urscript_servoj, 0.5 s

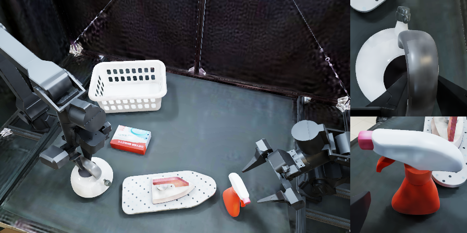R joints 15 12 13 -37 -23 -14, -80 -275 111, -44 73 -53, 86 51 -2, 86. L joints -29 88 68 -57 15 -6, -146 179 131, -31 -12 -94, -92 27 27, 20. Camera -405 -153 745, 61 17 -78, 27 -96 0
servoj([0.2597, 0.2043, 0.2353, -0.6446, -0.3992, -0.2416]) # right
rq_move(0) # right
servoj([-0.5077, 1.5361, 1.1926, -1.0008, 0.2588, -0.1089]) # left
rq_move(197) # left

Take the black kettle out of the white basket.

servoj([0.2645, 0.2180, 0.2358, -0.6443, -0.3915, -0.2355]) # right
servoj([-0.5094, 1.5434, 1.1618, -0.9632, 0.2592, -0.1038]) # left
rq_move(242) # left
